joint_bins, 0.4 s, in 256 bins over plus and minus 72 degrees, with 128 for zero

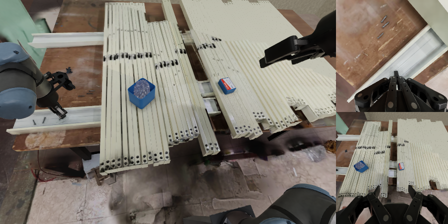R joints -72 -54 -111 -78 81 15, 375 -367 418, 46 -1 -89, 1 -100 2, 87. L joints -79 -109 -114 -47 90 58, 543 281 40, 0 0 -100, -73 -68 0, 3. Camera 131 -21 657, 50 -19 -84, -20 -97 10

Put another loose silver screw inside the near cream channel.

128 128 128 128 128 128 254 128 128 128 128 128 128 0
